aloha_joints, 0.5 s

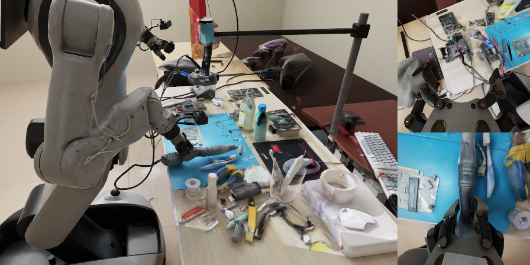R joints -96 -54 42 -128 -82 50 60, 254 -117 34, 54 7 -84, 13 -99 0, 27. L joints 136 -66 -145 -121 35 -50 -37, 257 450 212, 75 -30 -58, -40 -92 -3, 121. Camera 112 -942 618, 17 84 -51, 98 -20 0
[2.365, -1.151, -2.535, -2.113, 0.609, -0.864, -0.651, 1.00, -1.674, -0.939, 0.740, -2.240, -1.426, 0.881, 1.040, 0.22]

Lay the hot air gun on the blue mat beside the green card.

[2.365, -1.151, -2.535, -2.113, 0.609, -0.864, -0.651, 1.00, -1.778, -1.027, 0.839, -2.208, -1.480, 0.766, 1.015, 0.00]
